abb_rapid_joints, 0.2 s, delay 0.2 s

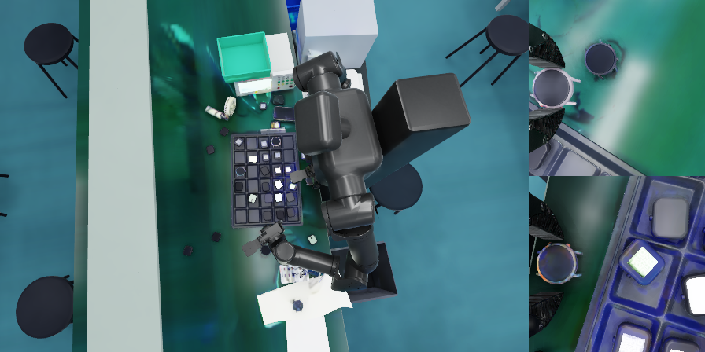R joints 26 -22 54 -114 -66 40 -75, -29 -14 17, -1 0 -100, 18 -98 0, 60. L joints 16 35 -13 -113 110 42 80, 220 233 61, 0 0 -100, 41 -91 0, 45. Camera 266 296 1483, -4 -24 -97, -99 16 1
T_ROB_R: MoveAbsJ [26.4,-22.0,54.3,-113.8,-66.2,40.5,-74.8], vmax, fine, tool0;
T_ROB_R: g_MoveTo 60.0;
T_ROB_L: MoveAbsJ [15.5,35.5,-12.9,-113.2,110.2,41.9,80.3], vmax, fine, tool0;
T_ROB_L: g_MoveTo 45.2;

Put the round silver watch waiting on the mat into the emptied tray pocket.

T_ROB_R: MoveAbsJ [26.5,-21.9,54.3,-114.0,-65.8,40.3,-74.6], vmax, fine, tool0;
T_ROB_R: g_MoveTo 39.6;
T_ROB_L: g_MoveTo 39.1;
